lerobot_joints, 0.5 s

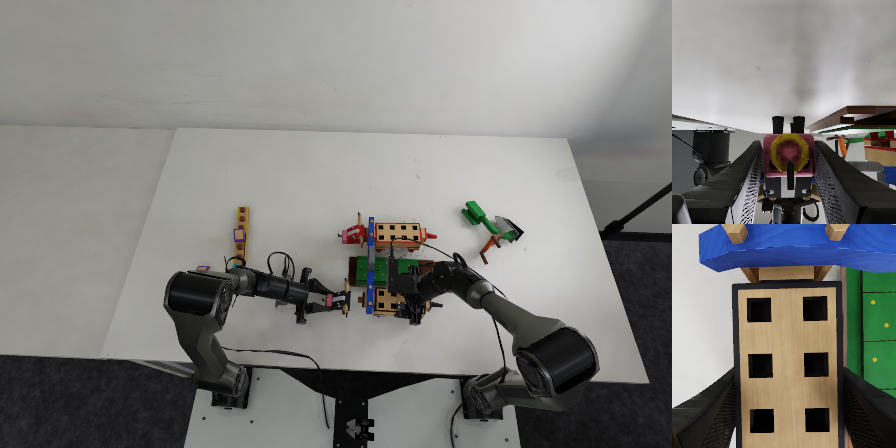R joints 27 86 -42 27 43 -79, 206 -111 66, 1 34 -94, 100 -3 0, 63. L joints -8 104 -29 -86 59 -22, 206 76 49, -2 -85 -52, 100 -2 0, 35. Camera -81 34 996, 48 3 -88, 4 -100 -1
{"right_j1.pos": 27.5, "right_j2.pos": 86.4, "right_j3.pos": -42.3, "right_j4.pos": 26.5, "right_j5.pos": 42.9, "right_j6.pos": -79.0, "right_grip.pos": 63, "left_j1.pos": -7.9, "left_j2.pos": 104.1, "left_j3.pos": -29.3, "left_j4.pos": -86.2, "left_j5.pos": 58.8, "left_j6.pos": -22.5, "left_grip.pos": 35}

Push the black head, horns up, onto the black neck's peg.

{"right_j1.pos": 27.5, "right_j2.pos": 86.4, "right_j3.pos": -42.2, "right_j4.pos": 26.5, "right_j5.pos": 42.9, "right_j6.pos": -79.0, "right_grip.pos": 22, "left_j1.pos": -8.0, "left_j2.pos": 104.1, "left_j3.pos": -29.3, "left_j4.pos": -86.9, "left_j5.pos": 59.6, "left_j6.pos": -22.1, "left_grip.pos": 0}
